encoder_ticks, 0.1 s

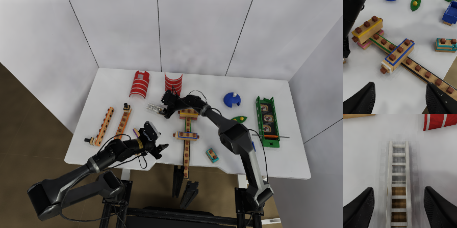R joints 38 135 -110 38 36 -59, 417 129 52, 21 67 -71, 96 -29 1, 54. L joints -45 49 -34 -8 29 12, 178 109 181, 47 -62 -63, -79 -61 1, 54. Camera -149 49 993, 49 3 -87, 7 -100 1
2482,3581,801,2481,2461,1372,54,1535,2601,1661,1962,2380,2189,54

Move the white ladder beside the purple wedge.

2484,3600,779,2479,2464,1376,56,1535,2601,1661,1962,2380,2189,55
